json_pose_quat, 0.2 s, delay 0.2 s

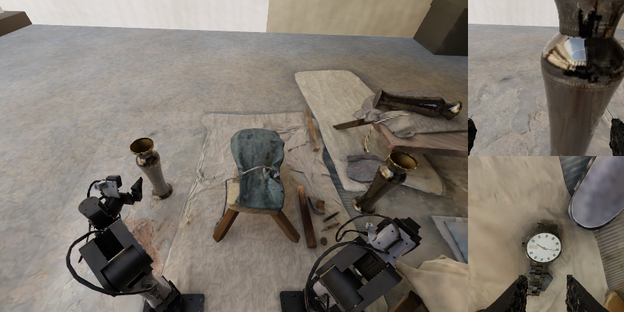R 96 -433 79, -4 -10 -99, -40 -91 11, 29. L 379 425 218, 99 -14 -2, -14 -99 2, 93. Camera -115 28 870, 68 -1 -73, -2 -100 0
{"right": {"position": [0.096, -0.433, 0.079], "rotation": [0.055, 0.977, -0.205, -0.011], "gripper": 0.029}, "left": {"position": [0.379, 0.425, 0.218], "rotation": [0.057, 0.712, -0.045, 0.699], "gripper": 0.093}}

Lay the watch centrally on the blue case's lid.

{"right": {"position": [0.093, -0.432, 0.045], "rotation": [0.054, 0.977, -0.205, -0.011], "gripper": 0.058}, "left": {"gripper": 0.094}}
